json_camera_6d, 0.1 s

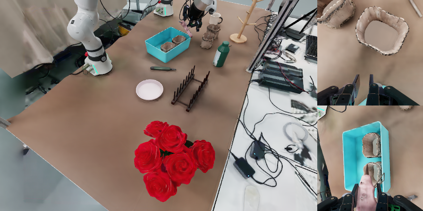R 175 -528 970, -29 12 95, 59 80 8, 34. L 320 -630 1230, 12 50 86, 5 86 -51, 20. Camera 776, -2 -58 -81
{"right": {"position": [0.175, -0.528, 0.970], "rotation": [0.754, -0.586, 0.298, 0.592, 0.802, 0.079], "gripper": 0.034}, "left": {"position": [0.320, -0.630, 1.230], "rotation": [0.991, -0.105, -0.081, 0.049, 0.858, -0.511], "gripper": 0.020}}

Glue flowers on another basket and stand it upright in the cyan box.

{"right": {"position": [0.175, -0.528, 0.970], "rotation": [0.754, -0.586, 0.298, 0.591, 0.802, 0.081], "gripper": 0.000}, "left": {"position": [0.350, -0.636, 1.231], "rotation": [0.994, 0.011, -0.110, -0.067, 0.850, -0.523], "gripper": 0.020}}
